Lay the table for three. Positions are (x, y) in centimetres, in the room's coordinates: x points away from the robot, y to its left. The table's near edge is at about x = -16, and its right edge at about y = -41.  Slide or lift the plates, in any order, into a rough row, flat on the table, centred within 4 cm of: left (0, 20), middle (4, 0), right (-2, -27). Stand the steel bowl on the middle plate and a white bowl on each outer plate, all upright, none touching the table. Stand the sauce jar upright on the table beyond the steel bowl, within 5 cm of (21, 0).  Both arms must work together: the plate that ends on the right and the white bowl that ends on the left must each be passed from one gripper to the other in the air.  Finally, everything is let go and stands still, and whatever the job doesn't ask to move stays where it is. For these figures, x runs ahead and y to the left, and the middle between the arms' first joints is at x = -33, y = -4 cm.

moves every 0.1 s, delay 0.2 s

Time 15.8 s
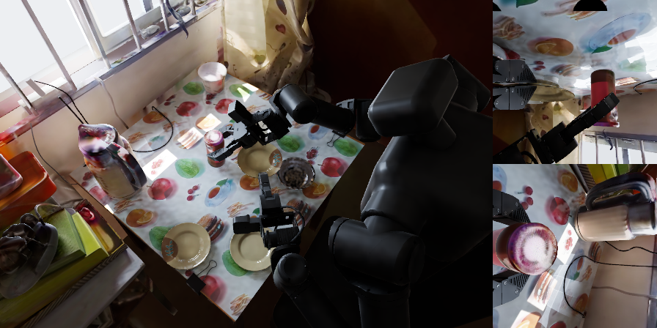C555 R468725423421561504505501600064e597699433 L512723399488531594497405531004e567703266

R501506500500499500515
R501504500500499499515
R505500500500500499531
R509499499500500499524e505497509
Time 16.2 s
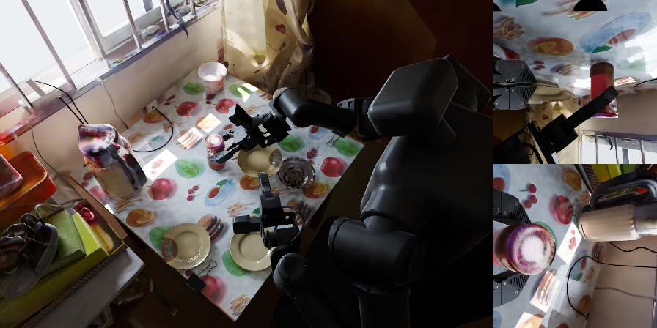C555 R467728424421561504505500600068e598699434 L512723399488531594497405531004e567703266

R517493498500500499518e509498510
R522487499501500499508
R524480498
R526480498499500498500
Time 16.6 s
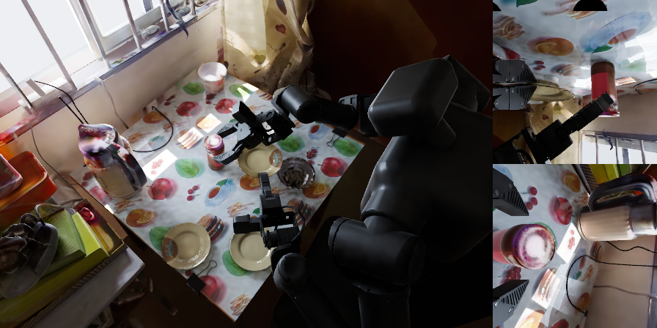C555 R471723424421561504505500600097e600698437 L512723399488531594497405531004e568703266

R520484499
R520484499495501500492
R525483498491502500492e512502502
R528487500487504500487e519503504
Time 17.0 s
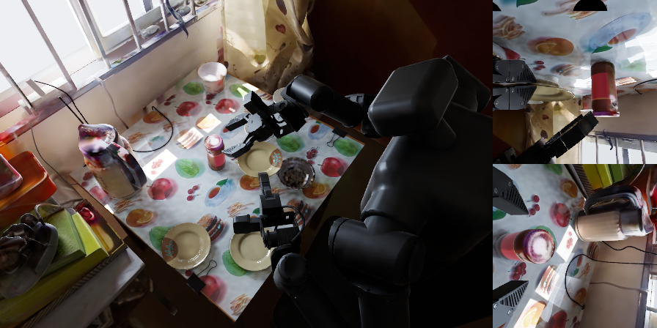C555 R479714423421561503506502600098e603699436 L512723399488531594497405531004e568703266

R528494502485505499491
R531502502483505499488
R531505501481505500491e537508495
R533508501481506499488e541506495
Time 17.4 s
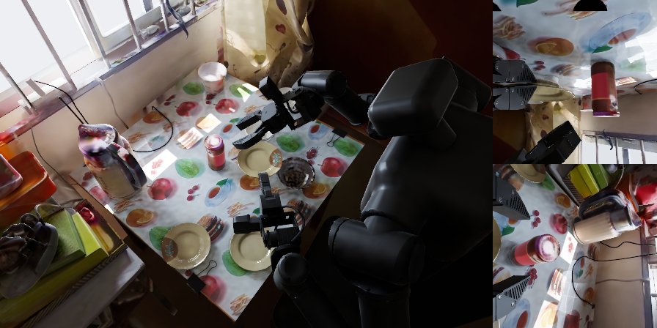C555 R490707422420560495511522597085e610701436 L512723399488531594497405531004e568703266

R534509501482506498491
R533508500482505499488
R533508501482505499491
R533508501482505499488
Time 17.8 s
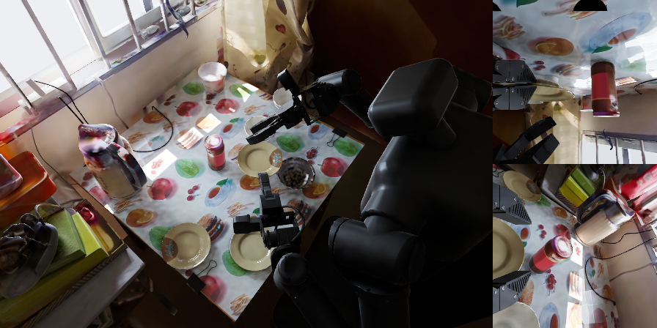C555 R502707422419556485517547586072e624704433 L512723399488531594497405531004e568703266

R533508500482505499491
R534508500482506499488
R534507499482506499491
R533507499481505499488e540493481
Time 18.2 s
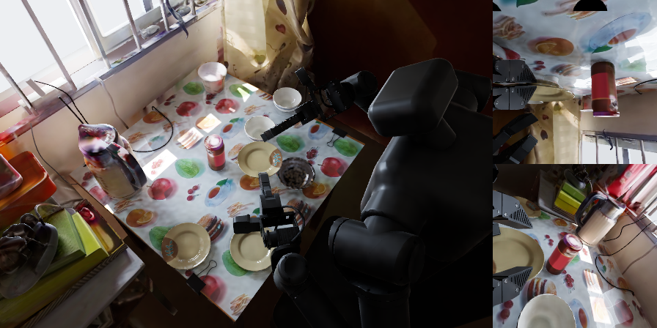C555 R514707423417551477522568570060e639705427 L512723399488531594497405531004e568703266

R532507499481505500491e539490482
R528513500483505499489
R524516499484505498492
R517520499484504499488
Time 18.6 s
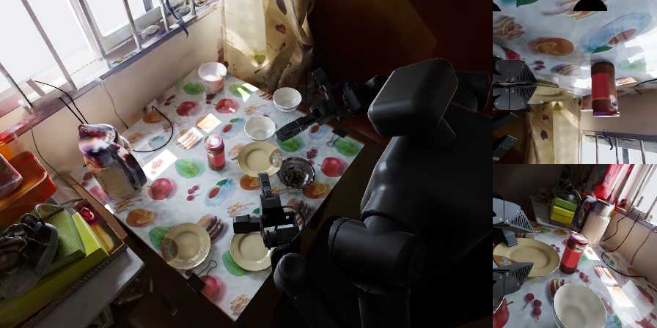C555 R525707423414542471525584547047e652703419 L512723399488531594497405531004e568703266

R512523499486504499491
R509522498488503499494e515493493
R506513497493501499500e513492502
R506515497495500498500
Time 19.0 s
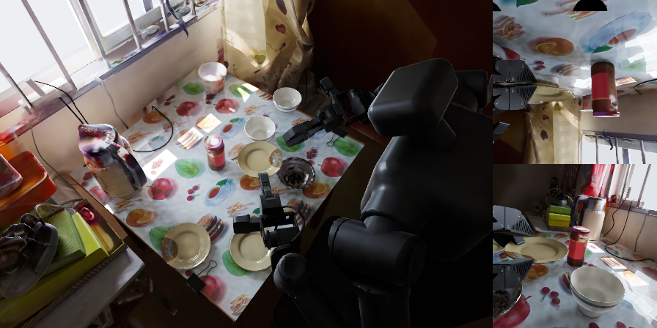C555 R531712423412535468527592528036e659701412 L512723399488531594497405531004e568703266

R505513496494501499500
R505514496494501499500
R504511496495500499500e507495502
R504510497495500499500e508494504
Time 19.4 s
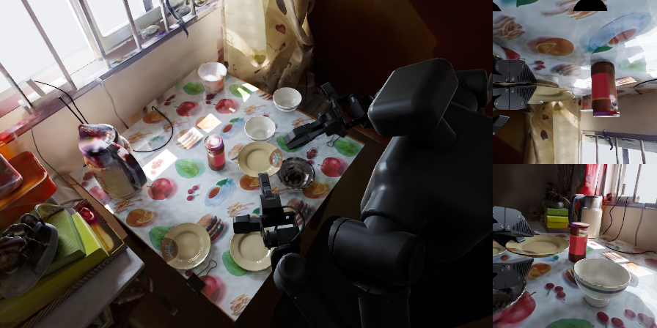C555 R532716424411533467528594520035e662699412 L512723399488531594497405531004e568703266

R504511496496500499500
R504511496496500499500
R504510496496501499500
R504507496497500499500
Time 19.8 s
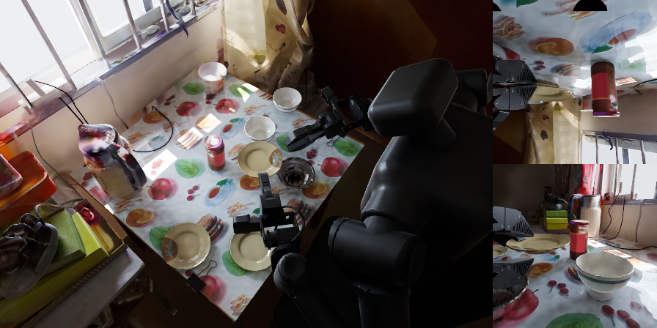C555 R532718423411531467528595514035e663698412 L512723399488531594497405531004e568703266

R503505496e504497503
R502504497e504497504
R503504496
R503504496
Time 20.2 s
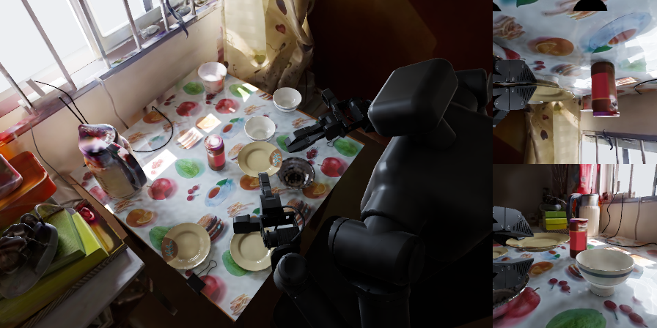C555 R532720423411530467528595512035e664698412 L512723399488531594497405531004e568703266

R502504497
R502504497
R502503497
R502503497
R502503497
R502503497
R502503497
R502503497
R502503498
R501502499
hold
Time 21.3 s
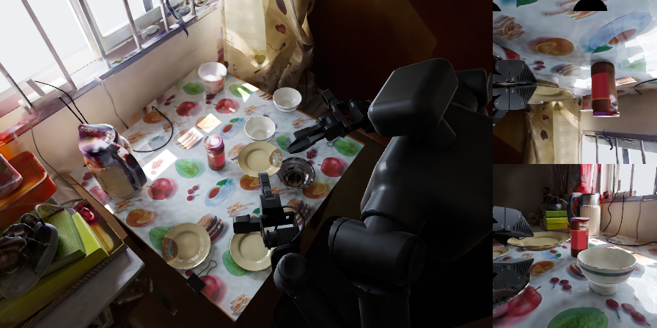C555 R533720423411531466528595511035e664698412 L512723399488531594497405531004e568703266

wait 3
R492503495500500500491
R486505492500500500491
R484503492500500500493
R486502495
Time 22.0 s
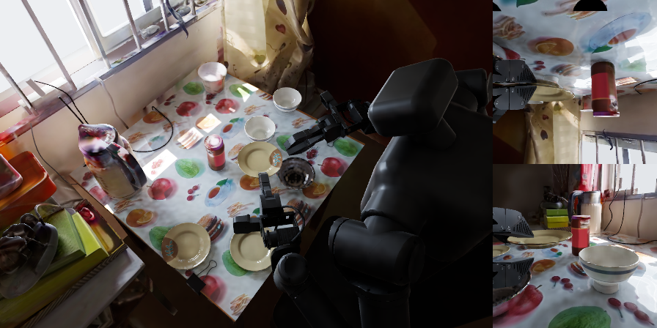C555 R531722421411531466529595512031e663698412 L512723399488531594497405531004e568703266

R488501496e495502505
R490501497e498500506
R493502496
R493501497
